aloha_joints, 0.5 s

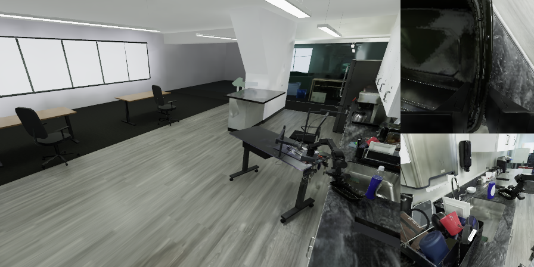R joints -62 144 131 -59 -9 69, 291 -481 190, 29 -20 -94, -73 59 -35, 9. Camera 208 -2235 1180, -56 73 -38, 79 61 0
[-1.078, 2.517, 2.295, -1.024, -0.159, 1.196, 0.10]

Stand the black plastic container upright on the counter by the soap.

[-1.078, 2.518, 2.259, -0.990, -0.160, 1.200, 0.00]
